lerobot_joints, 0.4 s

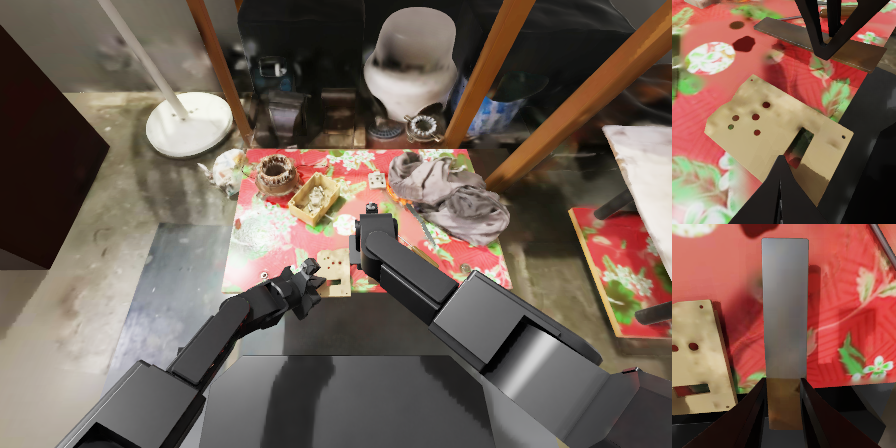R joints -21 4 50 -68 -23 -44 79, 483 -60 49, 1 -8 -100, -1 -100 8, 25. L joints 1 -14 -25 68 -2 -29 -4, 452 57 20, 50 -65 -57, -80 -60 0, 0. Torso joints 208. Base. Camera 219 25 689, 50 0 -87, 0 -100 0
{"right_j1.pos": -20.9, "right_j2.pos": 3.9, "right_j3.pos": 50.2, "right_j4.pos": -67.7, "right_j5.pos": -23.1, "right_j6.pos": -44.4, "right_j7.pos": 78.6, "right_grip.pos": 25, "left_j1.pos": 0.9, "left_j2.pos": -13.5, "left_j3.pos": -25.4, "left_j4.pos": 67.9, "left_j5.pos": -2.4, "left_j6.pos": -29.5, "left_j7.pos": -3.9, "left_grip.pos": 0, "t1.pos": 208.4, "forward.pos": 0.0, "left.pos": 0.0, "turn_left.pos": 0.0}

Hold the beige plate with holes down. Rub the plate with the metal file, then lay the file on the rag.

{"right_j1.pos": -28.6, "right_j2.pos": 9.7, "right_j3.pos": 61.7, "right_j4.pos": -67.8, "right_j5.pos": -30.4, "right_j6.pos": -20.4, "right_j7.pos": 81.4, "right_grip.pos": 0, "left_j1.pos": 0.9, "left_j2.pos": -13.4, "left_j3.pos": -25.5, "left_j4.pos": 67.5, "left_j5.pos": -2.7, "left_j6.pos": -29.1, "left_j7.pos": -4.8, "left_grip.pos": 0, "t1.pos": 208.4, "forward.pos": 0.0, "left.pos": 0.0, "turn_left.pos": 0.0}
